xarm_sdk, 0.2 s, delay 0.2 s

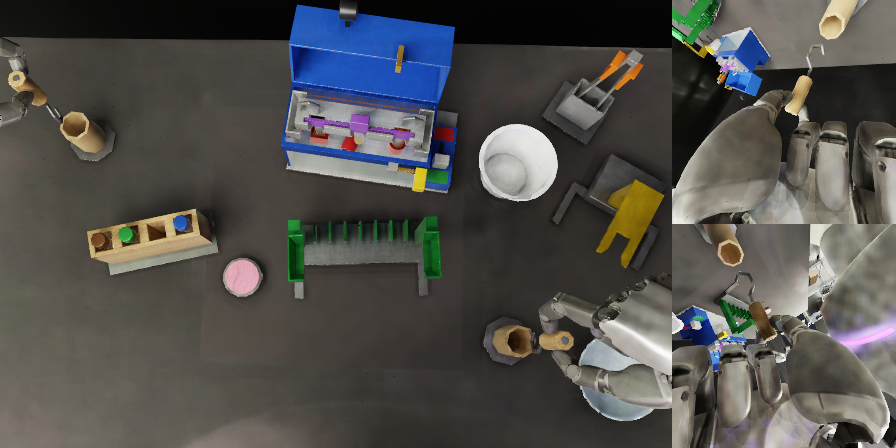R 298 -210 202, -8 56 -82, -97 -24 -6, 15, tips -48 -76 196, -47 -98 196, -29 -70 100, -9 -76 95, 8 -85 85. L 556 369 201, 24 -52 -82, 94 33 6, 17, tips -43 84 192, -42 109 192, -23 78 97, -4 79 91, 17 85 83. Camera 302 11 866, 16 1 -99, 4 -100 -1
right.set_servo_cartesian([297.8, -209.5, 201.8, -175.6, 34.2, -73.6])
right.set_gripper_position(137)
right.move_thumb(-48.4, -75.8, 196.2)
right.move_index(-46.9, -97.5, 196.3)
right.move_middle(-29.2, -70.4, 100.1)
right.move_ring(-9.1, -75.5, 95.1)
right.move_little(8.5, -84.8, 84.6)
left.set_servo_cartesian([556.1, 369.2, 201.4, 176.0, 34.9, 107.2])
left.set_gripper_position(147)
left.move_thumb(-43.3, 83.7, 191.5)
left.move_index(-42.0, 108.6, 191.8)
left.move_middle(-23.4, 77.7, 97.2)
left.move_ring(-3.7, 78.8, 90.6)
left.move_little(16.5, 85.4, 83.3)

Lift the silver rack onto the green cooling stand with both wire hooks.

right.set_servo_cartesian([339.3, -219.5, 200.4, -176.6, 30.1, -73.7])
right.set_gripper_position(0)
right.move_index(-47.0, -97.8, 196.5)
left.set_servo_cartesian([556.2, 369.5, 201.6, 175.9, 34.9, 107.2])
left.set_gripper_position(0)
left.move_ring(-3.6, 78.7, 90.6)
